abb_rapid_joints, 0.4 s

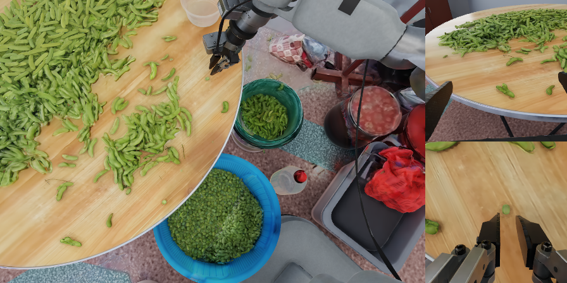R joints 19 39 -50 64 25 -35 -71, 621 -281 803, 18 36 -91, 89 -45 0, 20. L joints 99 -64 -72 -133 -39 32 25, 418 351 906, 93 -21 -29, -22 -98 0, 100. Camera 356 -15 1517, 16 -16 -97, -70 -71 1
T_ROB_R: MoveAbsJ [18.6,39.0,-49.6,64.0,25.3,-35.2,-70.6], vmax, fine, tool0;
T_ROB_R: g_MoveTo 19.6;
T_ROB_L: MoveAbsJ [99.1,-64.1,-71.9,-133.0,-38.5,31.9,25.1], vmax, fine, tool0;
T_ROB_L: g_MoveTo 100.3;

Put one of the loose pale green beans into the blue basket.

T_ROB_R: MoveAbsJ [17.2,40.1,-49.6,63.1,25.5,-34.9,-68.9], vmax, fine, tool0;
T_ROB_R: g_MoveTo 21.3;
T_ROB_L: g_MoveTo 100.4;
